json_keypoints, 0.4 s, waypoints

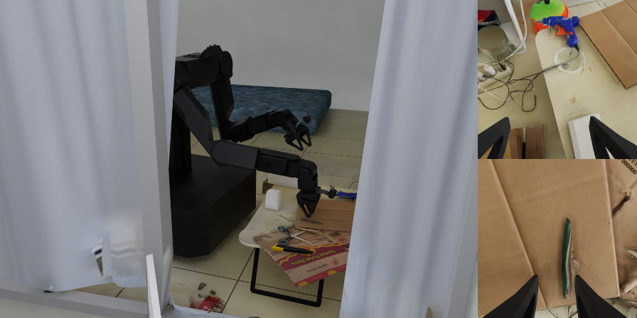R 692 -149 40, 11 1 -99, 0 -100 -1, 33. L 547 222 173, 69 -13 -71, -20 -98 0, 71. Base. Camera 1123 -1673 827, -40 85 -34, 90 43 0
{"right": {"points": [679.4, -150.4, 159.5, 692.5, -122.5, 40.5, 692.3, -175.7, 39.9]}, "left": {"points": [464.6, 238.4, 258.5, 538.5, 177.4, 173.0, 556.4, 267.0, 173.4]}, "base": [0.0, 0.0, 0.000]}

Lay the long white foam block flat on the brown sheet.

{"right": {"points": [679.4, -205.0, 199.5, 702.5, -172.4, 82.7, 707.2, -230.5, 82.0]}, "left": {"points": [428.2, 212.1, 237.6, 501.5, 159.6, 146.1, 510.5, 251.1, 147.0]}, "base": [0.0, 0.0, 0.002]}
